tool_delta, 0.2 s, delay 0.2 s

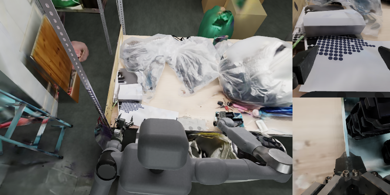R 605 1251 525, 23 88 41, 97 -23 -4, 3. L -132 1162 552, 20 28 94, 98 2 -22, 88. Camera 1282, 1 85 52, 100 -2 0

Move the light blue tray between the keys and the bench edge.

R500499504500501500497
